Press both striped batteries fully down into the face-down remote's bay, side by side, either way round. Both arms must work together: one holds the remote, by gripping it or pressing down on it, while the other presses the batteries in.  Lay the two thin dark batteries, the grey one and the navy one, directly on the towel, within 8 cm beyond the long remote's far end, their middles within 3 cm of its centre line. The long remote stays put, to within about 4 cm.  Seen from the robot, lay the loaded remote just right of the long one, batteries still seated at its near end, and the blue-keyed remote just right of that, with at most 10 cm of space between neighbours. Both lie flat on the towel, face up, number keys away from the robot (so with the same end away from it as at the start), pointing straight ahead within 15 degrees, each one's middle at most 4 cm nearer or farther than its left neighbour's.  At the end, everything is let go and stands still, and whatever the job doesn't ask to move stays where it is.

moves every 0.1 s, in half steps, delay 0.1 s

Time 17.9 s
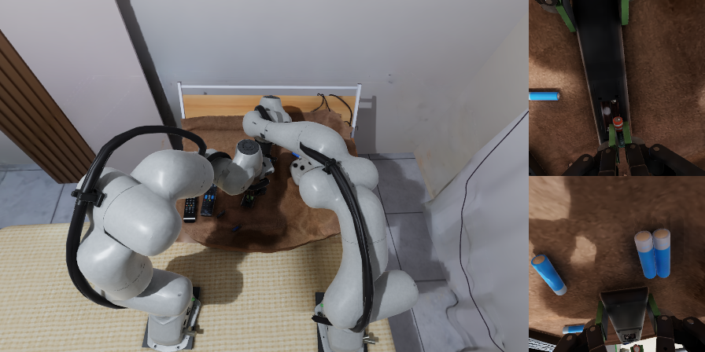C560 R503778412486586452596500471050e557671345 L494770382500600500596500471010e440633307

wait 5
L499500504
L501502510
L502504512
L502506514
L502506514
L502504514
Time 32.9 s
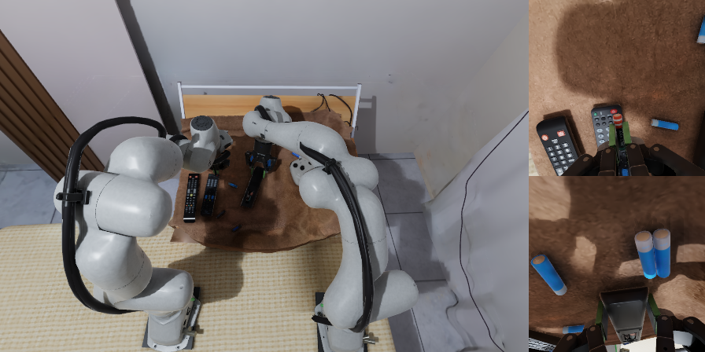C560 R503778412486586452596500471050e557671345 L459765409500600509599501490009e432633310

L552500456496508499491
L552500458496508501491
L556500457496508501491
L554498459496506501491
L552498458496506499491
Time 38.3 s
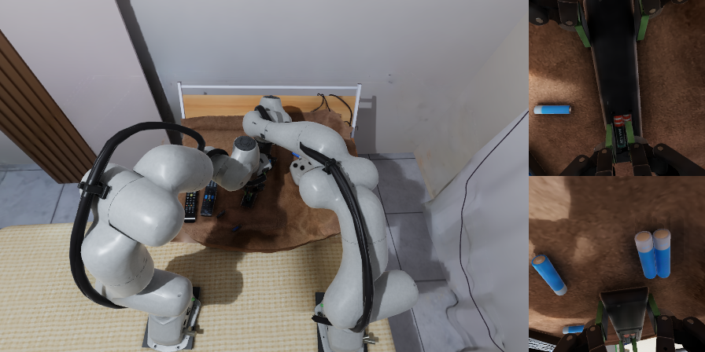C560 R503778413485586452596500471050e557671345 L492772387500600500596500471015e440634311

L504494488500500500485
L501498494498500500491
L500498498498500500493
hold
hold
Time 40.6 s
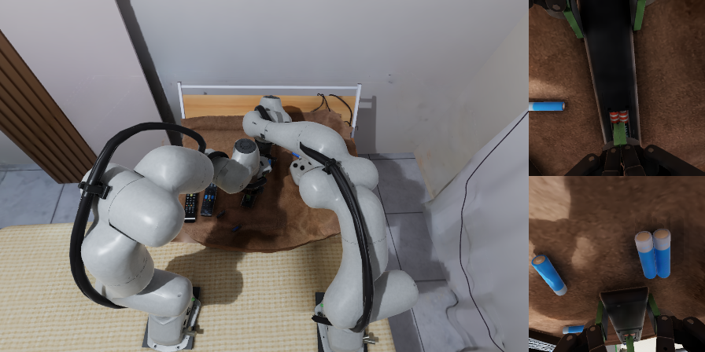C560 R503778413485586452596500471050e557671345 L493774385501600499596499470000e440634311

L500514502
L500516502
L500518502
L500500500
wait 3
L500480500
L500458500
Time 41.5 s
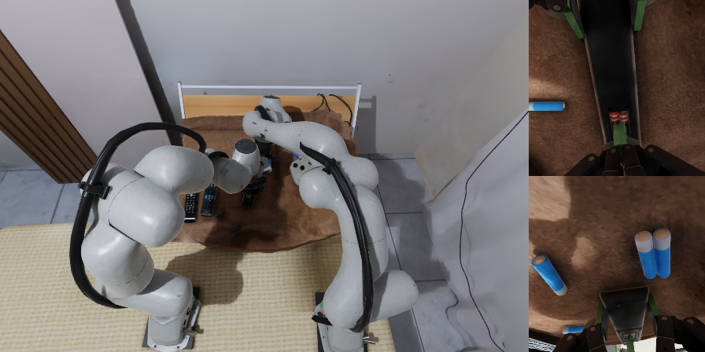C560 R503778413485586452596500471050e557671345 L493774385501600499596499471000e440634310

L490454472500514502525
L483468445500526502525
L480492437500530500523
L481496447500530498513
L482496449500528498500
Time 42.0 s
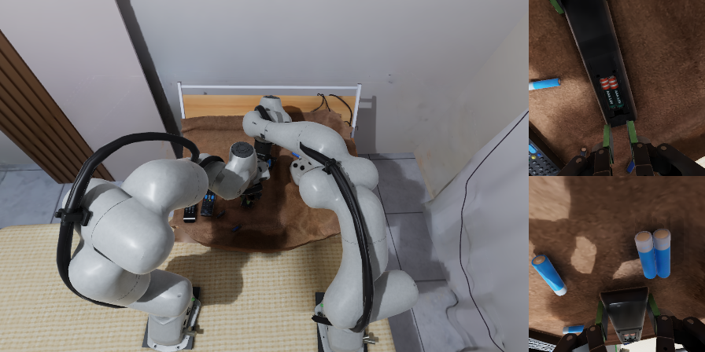C560 R503778413485586452596500471050e557671345 L489767376500600499588500453024e438630297

L483496445500528498500
L482498441502530500500
L481500443500530500500
L490500468500516500500
L489502474500514498500
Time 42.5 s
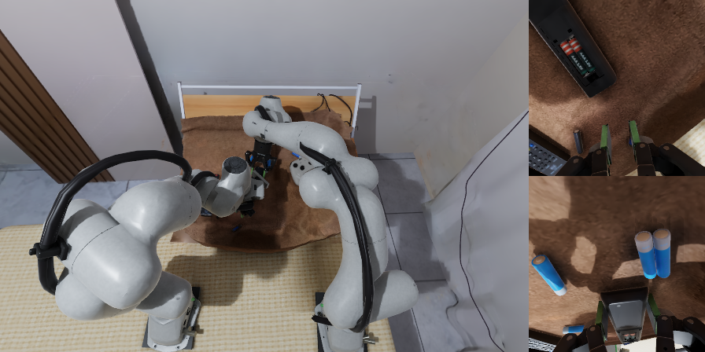C560 R503778413485586452596500471050e557671345 L485767362500600499574500432026e435629285

L489506474500520500500
L488508466500518500500
L493506475502514498500
L494508483500512498500
L494510487500508500500
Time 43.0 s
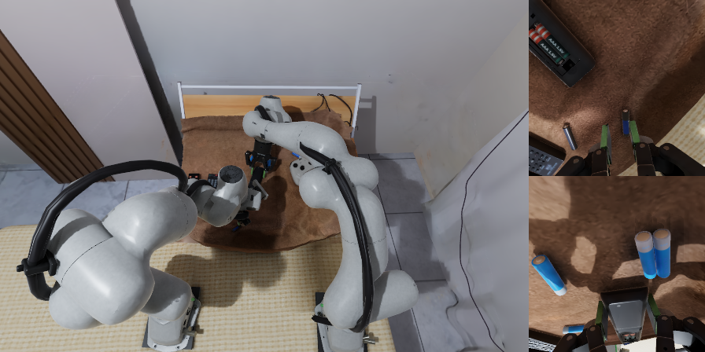C560 R503778413485586452596500471050e557671345 L483769355500600499563499422026e433628280

L495506489500506500500
L499506490502508500500
L496508487502508500500
L496506487500508500500
L497502494
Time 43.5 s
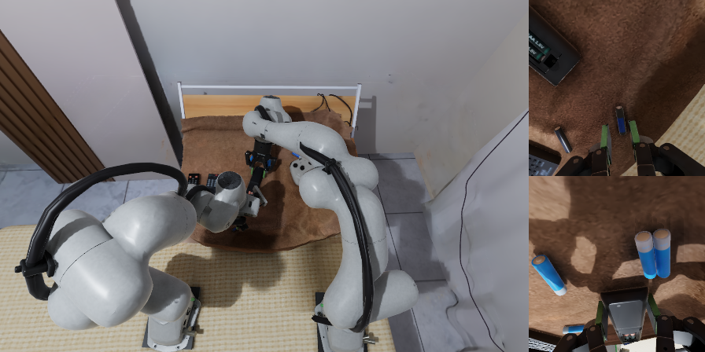C560 R503778413485586452596500471050e557671345 L481771352500600499556500417026e433628279

hold
hold
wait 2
L501510496500496500500
L499522494500494500500
L501528496
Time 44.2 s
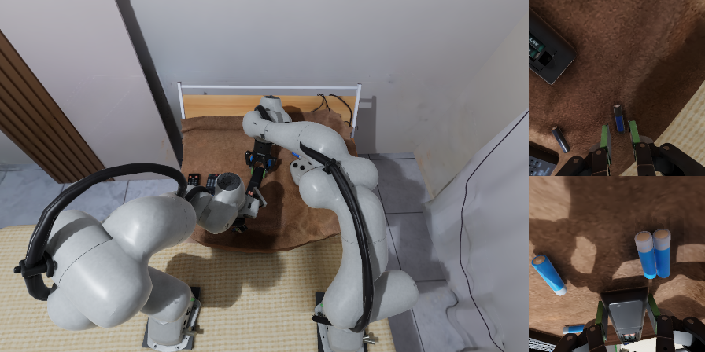C560 R503778413485586452596500471050e557671345 L481772351500600499557499418026e433628280

L502528500
L501518504
L500516502
L502512502
L502510502
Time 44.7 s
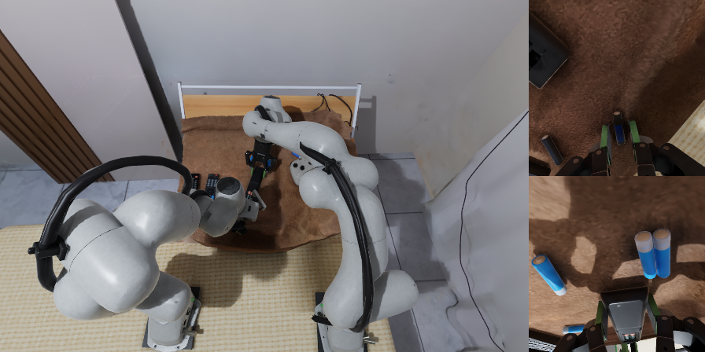C560 R503778413485586452596500471050e557671345 L481777351500600499558499419026e435629285

L500506502
hold
L502502500502500500474
L502502500502500500474
L500502500500500500477
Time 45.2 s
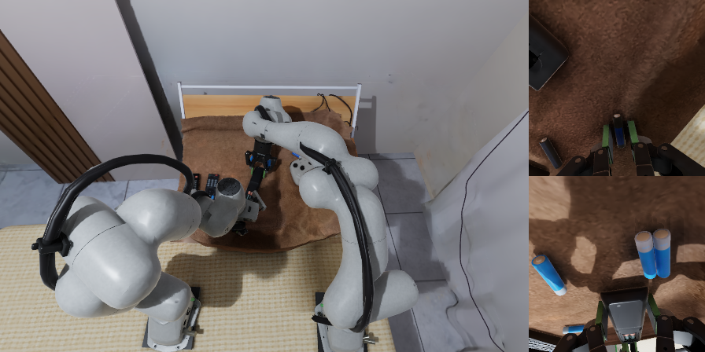C560 R503778413485586452596500471050e557671345 L481778351500600499558500419013e435629286

L498502502500500500487
L500496502500500500490
L502490500500500500490
L502466500500500500490
L500446498
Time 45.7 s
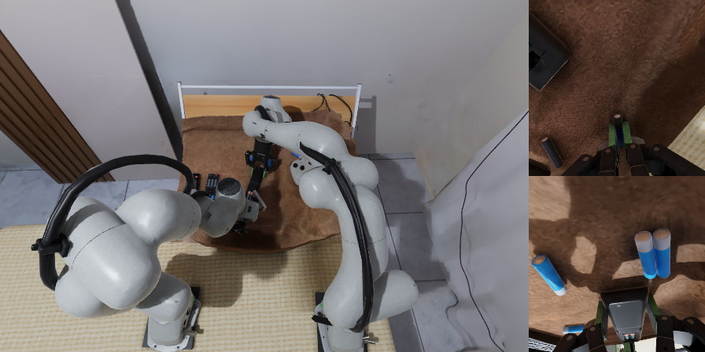C560 R503778413485586452596500471050e557671345 L481777351500600500558500419010e435629285

L501458496
L499488496
L500508498
L502504502
hold
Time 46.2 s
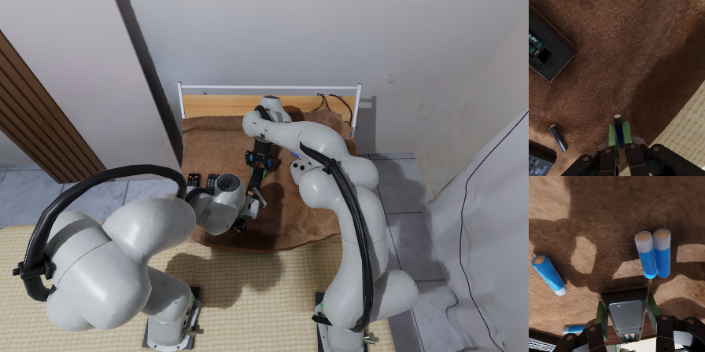C560 R503778413485586452596500471050e557671345 L481772351500600499558500419010e432628278

hold
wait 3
L485484518500492500490
L473470537500484500490
L463470552500480500490
L465484548500480502490
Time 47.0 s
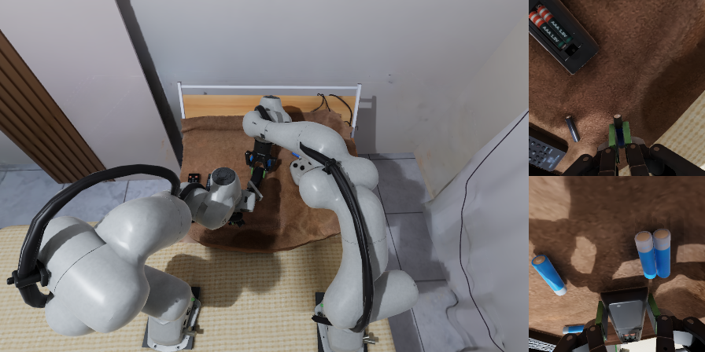C560 R503778413485586452596500471050e557671345 L477768356501600500564499424010e431628277

L465498550500480502490
L462500556500482502490
L462500558500482500490
L460502555500480500490
L462502556500480502490
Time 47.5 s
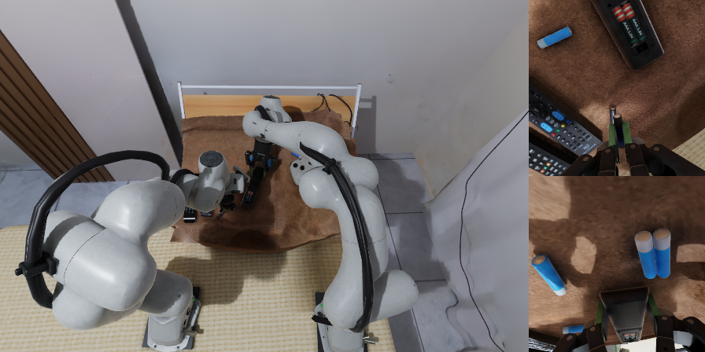C560 R503778413485586452596500471050e557671345 L468766369501600500577499437010e432628283

L462502558500482502490
L462502558500482502490
L460502557500480500490
L460502555500480502490
L462504558500482502490
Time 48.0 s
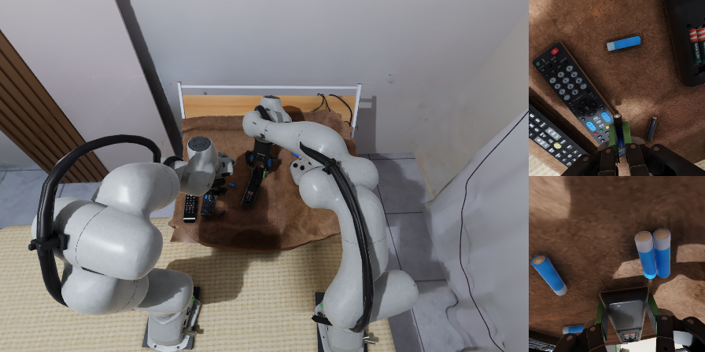C560 R503778413485586452596500471050e557671345 L456766384501600500588499453010e431629294

L462504558500482502490
L462502558500480500490
L460502555498480500490
L462502556498482502490
L462502558500482502490
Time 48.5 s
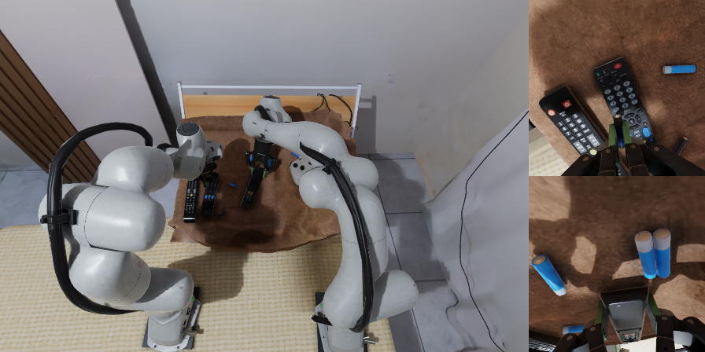C560 R503778413485586452596500471050e557671345 L447766397501600500595499468010e430631303

L462502558500480502490
L460502555500480500490
L460504557500482500490
L462504558500480500490
L462504556498480502490
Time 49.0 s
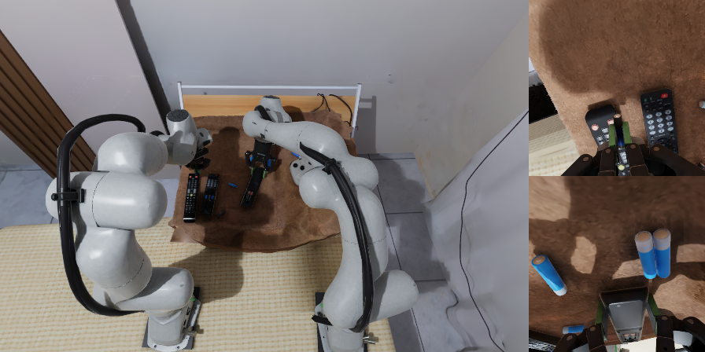C560 R503778413485586452596500471050e557671345 L437766411501600500599499485010e428634313

L465506552498482502490
L467512550500482502490
L475526537500486500490
L482534528500492500490
L492544517
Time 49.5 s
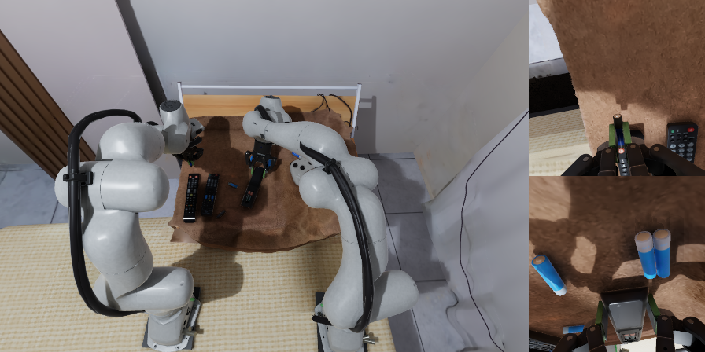C560 R503778413485586452596500471050e557671345 L429769422501600499600499500010e426639323

L496548512
L499536506
L499522504
L499508504
L500508502
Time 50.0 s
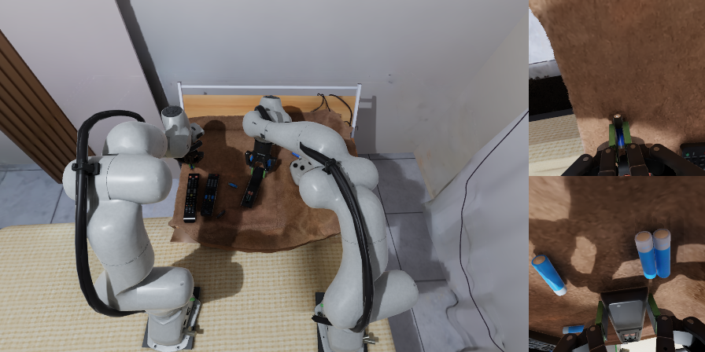C560 R503778413485586452596500471050e557671345 L428777424501600499600499501010e426642329

L500508502
L499508504
L499504504500500502514
L498504502500500502508
L500502502500500500508
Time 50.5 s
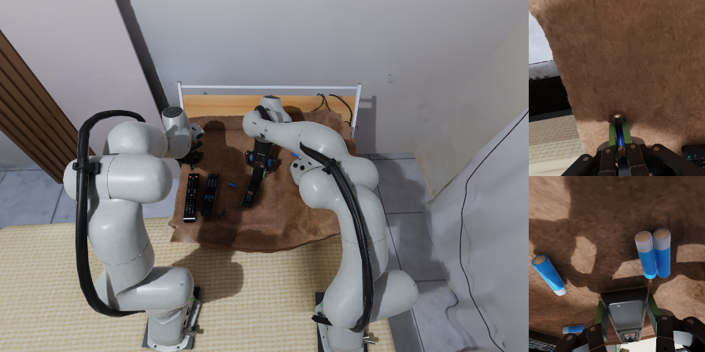C560 R503778413485586452596500471050e557671345 L428778424501600499600499501014e426642329

L498504502
L500498502
L502490502
L502464500
L501444496
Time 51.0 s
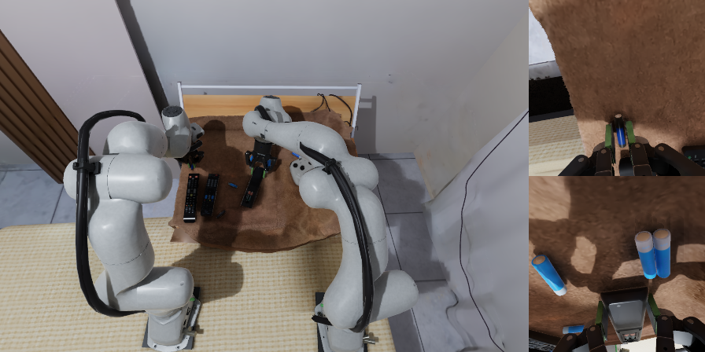C560 R503778413485586452596500471050e557671345 L428776424501600500600499501017e426642329

L501456496
L501488496
L502510500
L502506502
hold
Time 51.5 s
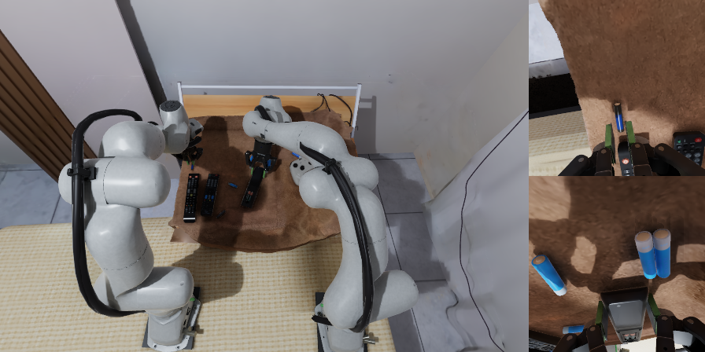C560 R503778413485586452596500471050e557671345 L428771424500600499600500501017e426639325

hold
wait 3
L513486476500508500508
L528472455500518500508
L536472440502522500506
L531484446502522500500
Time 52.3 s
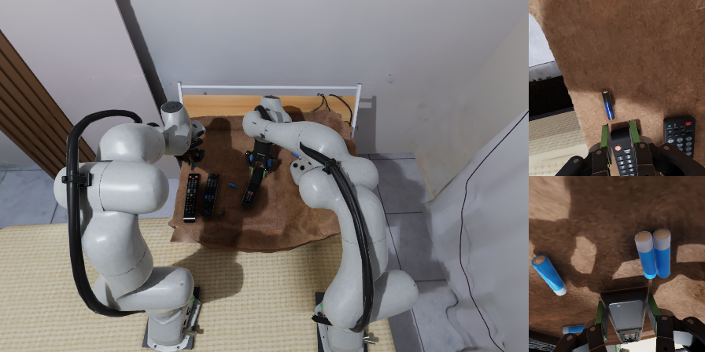C560 R503778413485586452596500471050e557671345 L432767418501600499600499492026e427637320

L531502448500522500500
L533504448500522500500
L538500442502522500500
L536498442502522500500
L536500442500522500500
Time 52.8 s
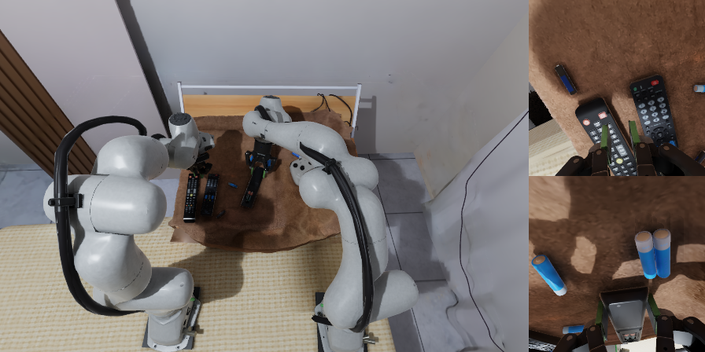C560 R503778413485586452596500471050e557671345 L442766402500600499595500469026e429632308

L536500444500522500500
L536500444502522500500
L536500442502522498500
L536500442500522498500
L536500442500522500500
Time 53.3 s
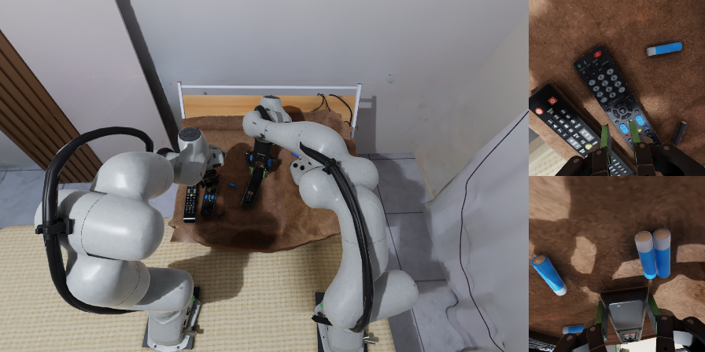C560 R503778413485586452596500471050e557671345 L451766387500600499587499450026e431629296

L538500444502522500500
L538498444502520500500
L520500468500512498500
L518504474500512498500
L518508474500514500500
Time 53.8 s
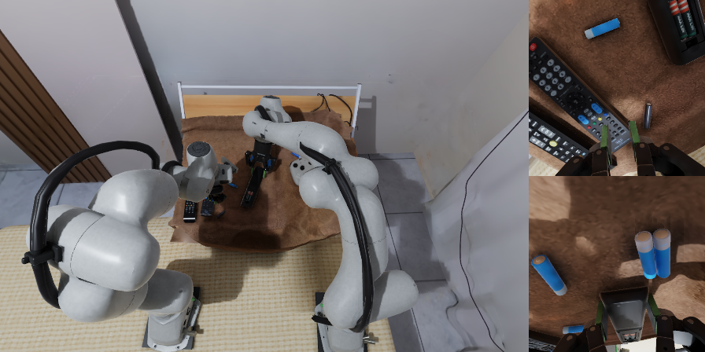C560 R503778413485586452596500471050e557671345 L458766376500600499578500438026e431628287

L523508467500512500500
L517508476502510500500
L512510485502508498500
L512514487500506498500
L511510489500506500500
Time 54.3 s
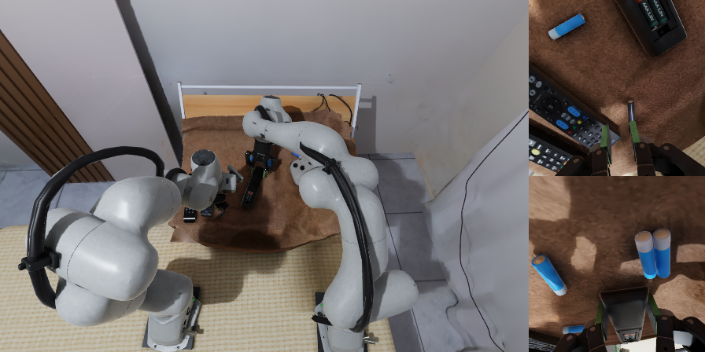C560 R503778413485586452596500471050e557671345 L462769370500600499572500430026e432628285

L509508491
L509508491502504500500
L507510491500506500500
L507508491
L506504497
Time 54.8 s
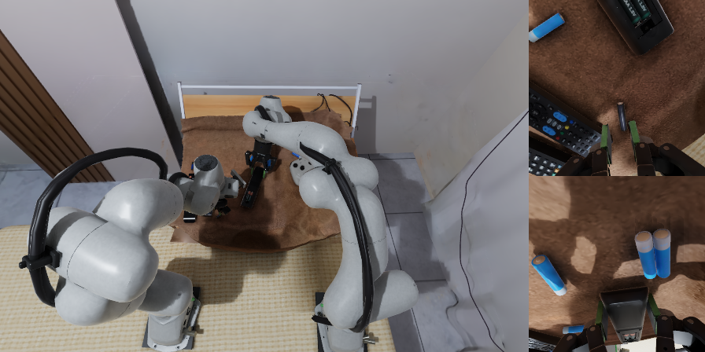C560 R503778413485586452596500471050e557671345 L464771367500600499568500426026e432628285

L504502501
hold
hold
hold
hold
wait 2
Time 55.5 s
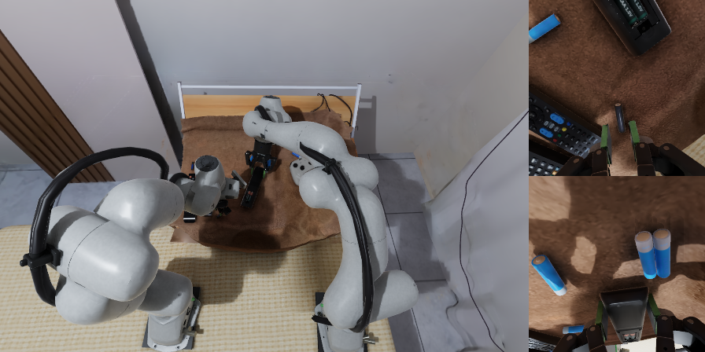C560 R503778413485586452596500471050e557671345 L464771367500600499568499427026e432628286

L501512496
L503522492
L503528494
L500524500
L498518502
L498516502
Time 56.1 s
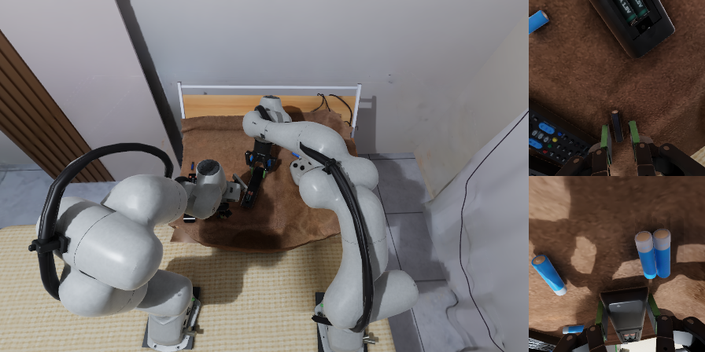C560 R503778413485586452596500471050e557671345 L465776366500600499568499427026e433629290

L498510500
L498508500
L498504500
hold
L498502500502500500475
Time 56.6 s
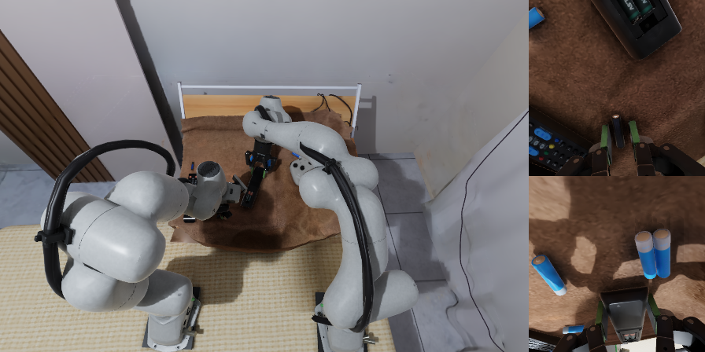C560 R503778413485586452596500471050e557671345 L465779366500600499568499427026e434629293

L498500500502500500475
L498500500500500500478
L500498500500500500488
L500492500500500500491
L500488500500500500490
